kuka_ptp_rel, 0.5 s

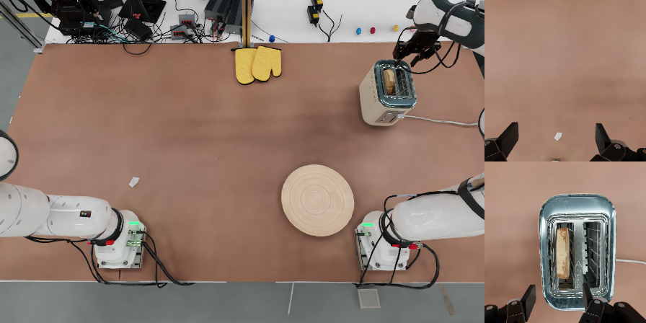R joints 4 7 -11 -108 0 114 -2, 582 -588 294, -2 -3 -100, -6 -100 3, 59. L joints -2 -5 -3 -88 0 84 -7, 520 482 530, 1 0 -100, 2 -100 0, 89. Camera -89 12 1047, 34 2 -94, 1 -100 -2

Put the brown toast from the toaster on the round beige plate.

R: PTP_REL {A1 -0.54, A2 1.71, A3 -0.02, A4 -1.54, A5 1.04, A6 3.76, A7 -1.07}
R: GRIP(59.5)
